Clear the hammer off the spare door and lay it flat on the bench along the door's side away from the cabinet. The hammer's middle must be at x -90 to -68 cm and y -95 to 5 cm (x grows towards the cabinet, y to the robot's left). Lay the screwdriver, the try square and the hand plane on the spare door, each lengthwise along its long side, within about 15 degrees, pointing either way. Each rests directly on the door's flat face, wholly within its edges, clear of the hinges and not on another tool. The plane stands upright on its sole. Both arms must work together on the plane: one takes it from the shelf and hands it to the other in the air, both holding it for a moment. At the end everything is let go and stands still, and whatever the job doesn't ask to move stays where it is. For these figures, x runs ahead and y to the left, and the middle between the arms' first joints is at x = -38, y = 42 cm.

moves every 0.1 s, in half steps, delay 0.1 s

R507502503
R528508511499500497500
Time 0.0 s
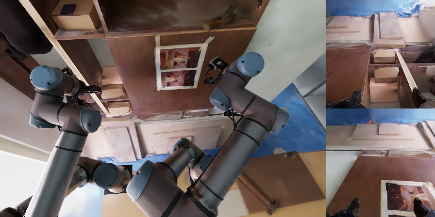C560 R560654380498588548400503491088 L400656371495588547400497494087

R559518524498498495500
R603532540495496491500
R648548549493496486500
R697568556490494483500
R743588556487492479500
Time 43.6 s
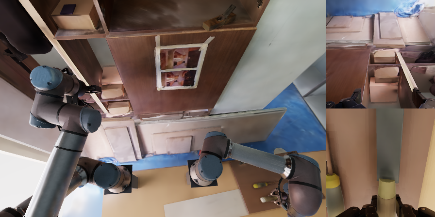C560 R706857248467594495516500401032 L400656371495588547400497494087

hold
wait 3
R500510500
R500522500
R500526500
R501534498
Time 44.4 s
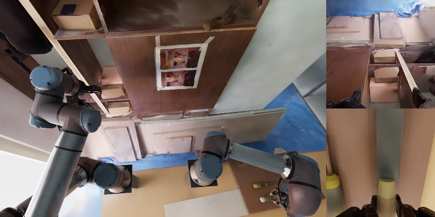C560 R706858248466594495516501401032 L400656371495588547400497494087

R500538500497500501490
R500536500
R501526498497500501524
R500516500497500501524
R500508500500500500524
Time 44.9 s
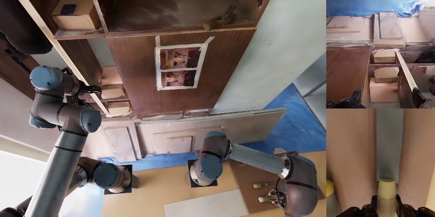C560 R706863248466594495515500401032 L400656371495588547400497494087

R500504500500500500524
R500502500500500500517
hold
hold
hold
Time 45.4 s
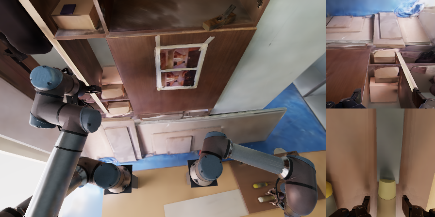C560 R706864248466594494515500401056 L400656371495588547400497494087

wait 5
R499474502500500500510
R499448502500500500510
R486416518500500500521
R476390533501502498521
R456384555501502498518
R442382574499502497517
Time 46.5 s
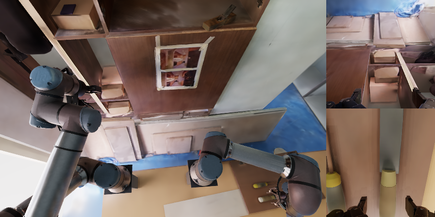C560 R704855251466594495515500401076 L400656371495588547400497494087

R439394577499502497512
R441406575499502497511
R456432555501502498505
R472454538501502498505
R485474522
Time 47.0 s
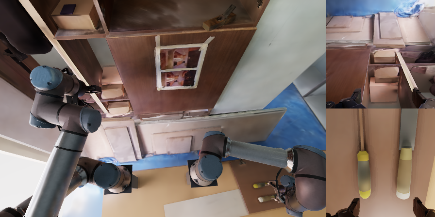C560 R696842260467594495514500401087 L400656371495588547400497494087

R494486510
R498492506
R501494503
R502496501
hold
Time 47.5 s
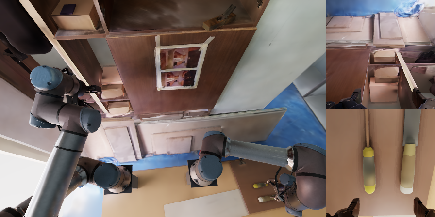C560 R694840262467594495514500401088 L400656371495588547400497494087

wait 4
L508494507500502500500
L527474530503508497500
L559444563507516494500
L598406605512528492500
L644372645515538489500
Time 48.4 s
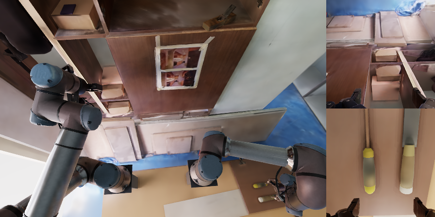C560 R695839262467594495514500401088 L403653374497588548400498496087

L624392624513532490500
L662372648518540488500
L701356668521548487500
L670382638518540488500
L715366661521550487500
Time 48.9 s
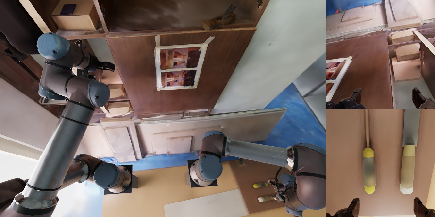C560 R695839262467594495514500401088 L425635395512583554401504516087

L663402618515538489500
L715386639521548487500
L667414605517536490500
L725398626522546487500
L676424593517536490500
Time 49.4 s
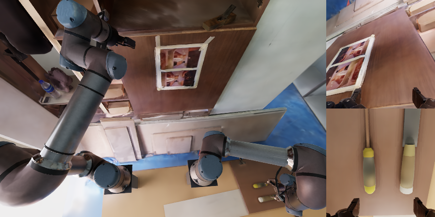C560 R695839262467594495514500401088 L453618415529577557408507538087

L734410610522546487500
L683434581517536490500
L737424592522546487500
L685444566517536490500
L732438571521544487500
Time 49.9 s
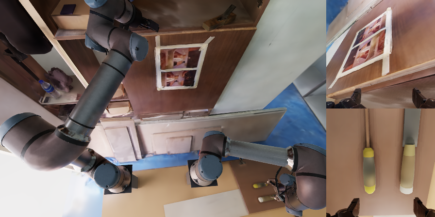C560 R694839262467594495514500401088 L484606430546569556418507557087

L766438567525550486500
L718452552520542489500
L739456543522544487500
L736464531522544487500
L733470521523544486500
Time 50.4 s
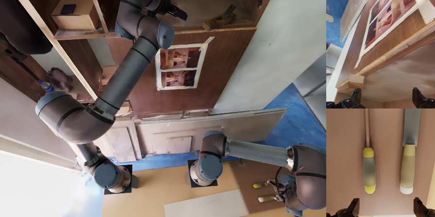C560 R694839262467594495514500401088 L518598439562559551434505575087

L709478512521540487500
L662486505517530490500
L608492501511520494500
L563496500506512496500
L533498498503506499500
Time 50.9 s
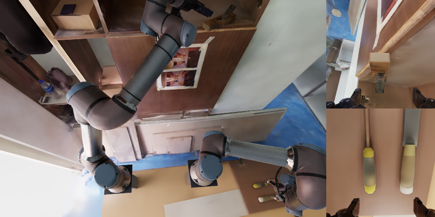C560 R694839262467594495514500401088 L547595442574551544449500586087

L518500499
L509500499
L504502500
hold
hold
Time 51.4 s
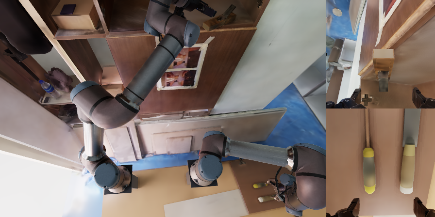C560 R694839262467594495514500401088 L549595441575550543450500587087

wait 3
L504510502
L509522504499498502500
L513532505498498504500
L515538506
L515538506498498506500
L517542507498498506500
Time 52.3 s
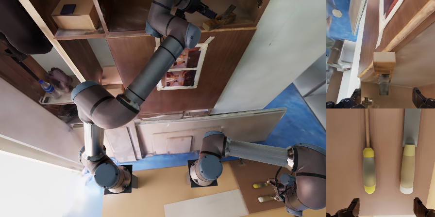C560 R694839262467594495514500401088 L551598442574552543450500587087

L519542508496498505500
L520544508496498505500
L520546508496496505500
L520546508495496507500
L520546508497496507500
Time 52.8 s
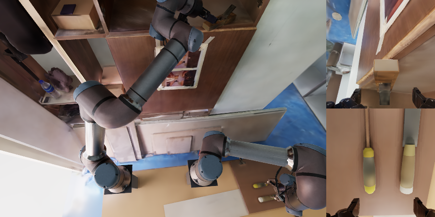C560 R694839262467594495514500401088 L553604443572554543449500586087

L520546510497498507500
L523546512498498506500
L524542514
L528540516
L529538518
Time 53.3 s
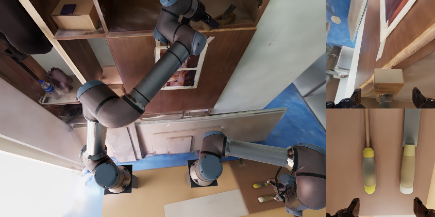C560 R694839262467594495514500401088 L557611444570557543448499585087

L527534518
L521522513500500500473
L513510510500500500473
L507504505500500500460
L503500503500500500460
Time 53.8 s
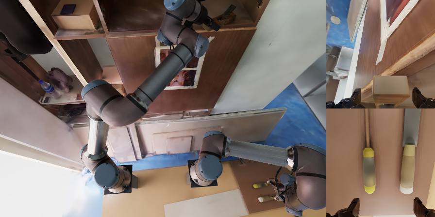C560 R694839262467594495514500401088 L560615446570557543448499585082

L502500501500500500460
L500500500500500500460
L500500500500500500460
L500500500500500500460
L500500500500500500460
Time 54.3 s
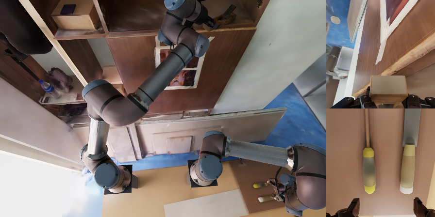C560 R694839262467594495514500401088 L560615447570557543448499585050

L500500500500500500460
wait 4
L483474495
L466448493
L456416465
L451388439501502498490
L464378403
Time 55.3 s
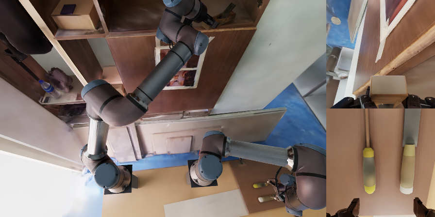C560 R694839262467594495514500401088 L558611445570558542448500586050

L480380375501506498490
L490408392
L498412383501506498490
L501414375500506500490
L504416374500506500490
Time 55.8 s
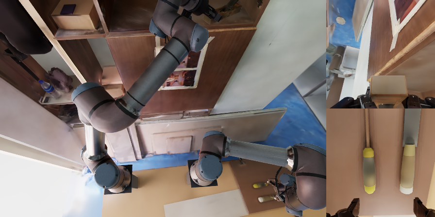C560 R694839262467594495514500401088 L555594428571557541451500587050

L503416376500506500490
L501438408
L500458437
L499472465
L499482482
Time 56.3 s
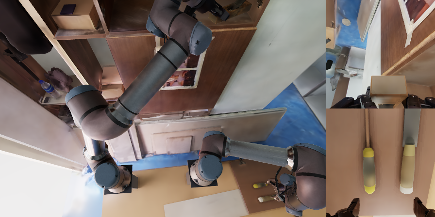C560 R694839262467594495514500401088 L556585414572558539453500588050

L497488490
L498492495
L497494497
L498496499
hold
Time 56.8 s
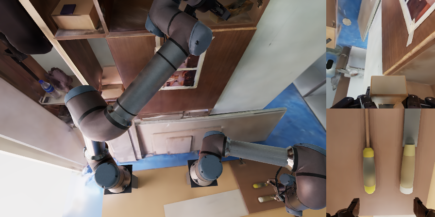C560 R694839262467594495514500401088 L556584412572557539453500588050

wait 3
L506510502500502500490
L520540508500506500490
L542586513501514503490
L564644517500522504490
L584702517500530506490
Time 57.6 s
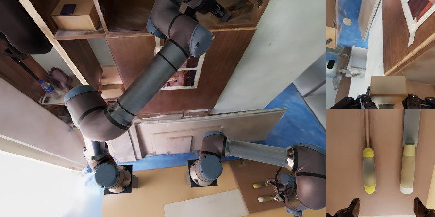C560 R694839262467594495514500401088 L558587413573557537455500589050

L592756512500538506490
L571714505498530506490
L565746494498534504490
L553774481498538504490
L538724481499530502490
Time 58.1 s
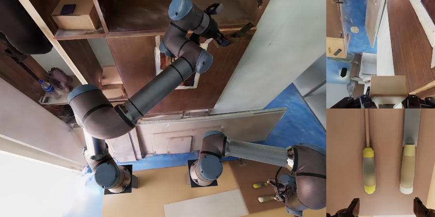C560 R694839262467594495514500401088 L570619414577559525470499596050

L526756463499536502490
L509774445498538499490
L501722451498530499490
L486738434498534499490
L470738419499534497490
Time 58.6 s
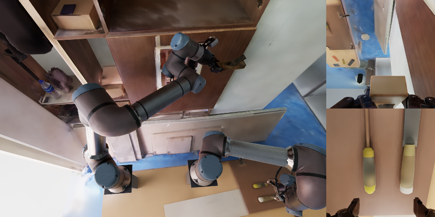C560 R694839262467594495514500401088 L574659408580559509490499599050

L471688432498528499490
L461688421499528497490
L455672419499526497490
L452654422499524497490
L458624433499518497490
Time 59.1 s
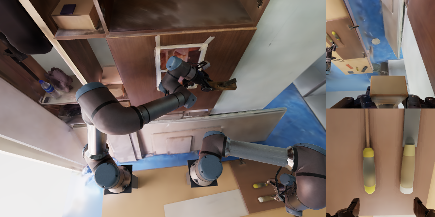C560 R694839262467594495514500401088 L568688396581558496505499600050

L469584455499512497490
L481552473499508497490
L489528485
L494516493
L497510497
